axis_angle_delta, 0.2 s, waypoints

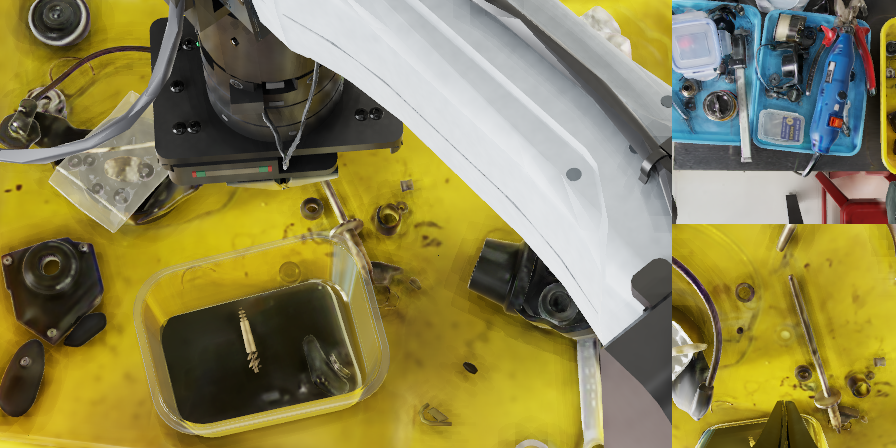R 351 1 53, 0 1 -100, 13 -99 -1, 1. L 276 351 304, 46 -2 -89, -2 -100 1, 98. Camera 55 -42 764, 35 2 -94, 4 -100 -1

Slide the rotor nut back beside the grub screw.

right position: -0.2 -0.8 -1.7; rotation: -0.34 0.38 -0.86 2.9; gripper: 0.1
left position: 0.0 0.0 0.0; gripper: 9.8
